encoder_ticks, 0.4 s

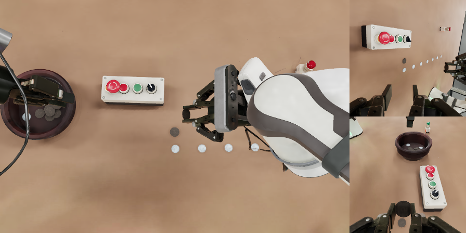R joints 37 -5 -6 -143 74 141 -117, 400 -158 213, 3 73 -69, 100 -1 2, 28. L joints -13 1 -19 -134 -70 133 19, 422 125 236, -7 -76 -64, 7 -65 76, 38. Camera 267 -113 892, 18 -2 -98, 2 -100 2
2471,1991,1979,423,2890,3651,716,28,1902,2055,1831,523,1254,3562,2269,38

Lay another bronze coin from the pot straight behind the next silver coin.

2483,2014,2024,420,2693,3740,907,0,1916,2056,1846,534,1485,3551,2109,38
